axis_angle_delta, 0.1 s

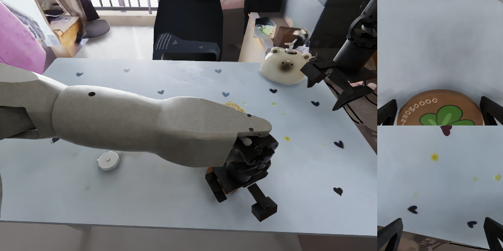R 527 -294 162, 0 0 -100, 96 28 0, 89. L 342 -52 13, 1 -1 -100, -43 90 -1, 89. Base. Head 0 51. Camera 159 62 492, 63 0 -78, 0 -100 0

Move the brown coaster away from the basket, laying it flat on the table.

right rotation: 0.64 -0.17 -0.75 0.1
left position: 0.3 0.1 0.0; rotation: -0.36 0.16 0.92 0.5; gripper: 9.0
base: 0.0 0.0 0.0
